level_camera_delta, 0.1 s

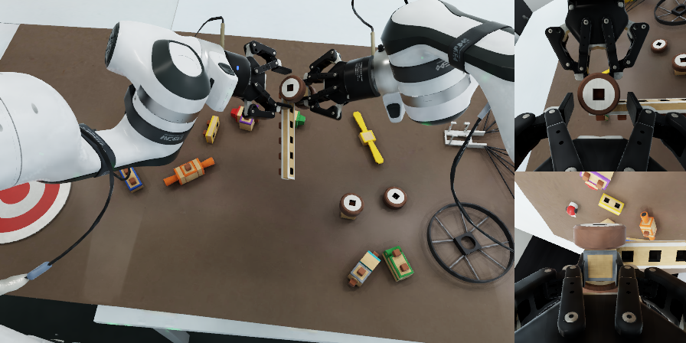R 80 643 549, -81 54 23, -1 38 -93, 32. L 54 622 539, 78 57 24, -3 42 -91, 69. Camera 859, -1 87 49, 100 1 0

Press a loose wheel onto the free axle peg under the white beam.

R494500496500499500468 L504498496499501498500
